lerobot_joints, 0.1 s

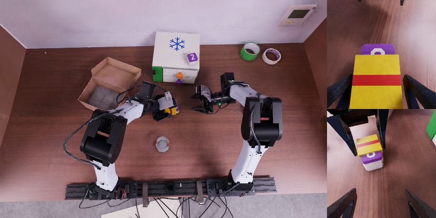R joints -3 123 75 -43 -59 -84, 379 -116 56, 3 86 -51, 99 -9 -10, 64. L joints -22 114 62 -10 36 49, 358 1 32, 13 -69 -71, -98 -18 0, 63. Camera 29 34 894, 36 -1 -93, -2 -100 0
{"right_j1.pos": -2.9, "right_j2.pos": 122.6, "right_j3.pos": 75.2, "right_j4.pos": -42.5, "right_j5.pos": -59.3, "right_j6.pos": -83.6, "right_grip.pos": 68, "left_j1.pos": -22.4, "left_j2.pos": 114.5, "left_j3.pos": 62.4, "left_j4.pos": -10.4, "left_j5.pos": 36.4, "left_j6.pos": 48.9, "left_grip.pos": 68}

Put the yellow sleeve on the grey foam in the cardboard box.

{"right_j1.pos": -0.9, "right_j2.pos": 128.5, "right_j3.pos": 84.5, "right_j4.pos": -55.4, "right_j5.pos": -61.5, "right_j6.pos": -101.4, "right_grip.pos": 69, "left_j1.pos": -22.4, "left_j2.pos": 114.5, "left_j3.pos": 62.4, "left_j4.pos": -10.4, "left_j5.pos": 36.4, "left_j6.pos": 48.9, "left_grip.pos": 68}
